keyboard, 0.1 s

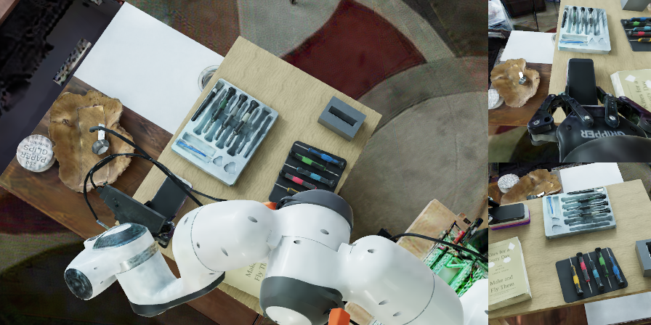R -201 1360 206, 32 79 52, 86 -2 -50, 67. Camera 1643, 0 97 24, 100 0 0

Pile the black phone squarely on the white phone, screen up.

> f3 x41
